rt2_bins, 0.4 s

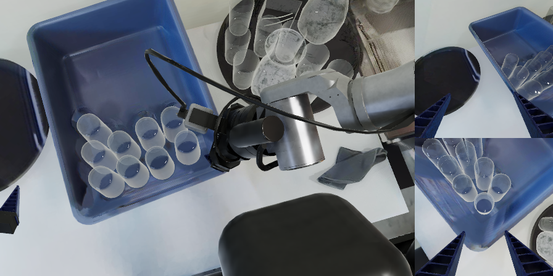R 331 -8 206, 26 39 -88, 84 -55 1, 66. L 339 422 268, 77 -29 -58, -36 -93 -2, 103. Camera 130 58 1013, 25 -7 -97, -26 -97 0

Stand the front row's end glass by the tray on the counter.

0 130 137 121 128 128 128 92 128 128 128 128 128 128 0
